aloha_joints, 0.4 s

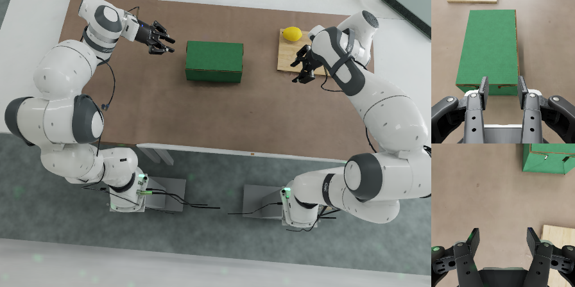R joints 12 -19 -9 -134 23 115 -100, 445 -287 209, -3 40 -92, 100 9 1, 68. L joints 11 -6 -15 -126 -59 111 115, 518 220 224, 5 -78 -63, -100 -4 -3, 40. Camera -141 -8 1182, 26 1 -97, 8 -100 1
[0.192, -0.106, -0.263, -2.206, -1.022, 1.936, 2.015, 0.45, 0.218, -0.324, -0.155, -2.332, 0.402, 2.004, -1.751, 0.78]

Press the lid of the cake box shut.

[0.197, -0.127, -0.253, -2.184, -0.978, 1.882, 1.957, 0.46, 0.218, -0.324, -0.155, -2.332, 0.402, 2.004, -1.751, 0.77]
